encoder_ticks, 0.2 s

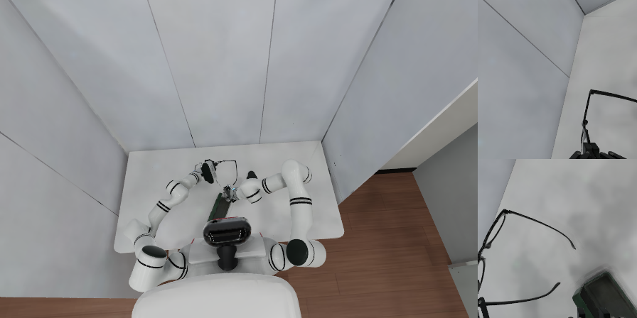R joints 91 82 -177 -99 51 34 179, 360 4 150, 34 32 -88, -76 -45 -46, 21. L joints -34 -104 109 89 145 49 -137, 508 56 200, 65 -44 -62, -75 -23 -62, 1. Camera -107 -34 1363, 48 -3 -88, -7 -100 -1
3082,2981,33,919,2632,2440,4088,21,1661,865,3284,3062,3703,2609,492,1

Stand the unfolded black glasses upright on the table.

3156,3105,36,1020,2839,2502,3839,22,1660,822,3232,2997,3664,2602,479,0
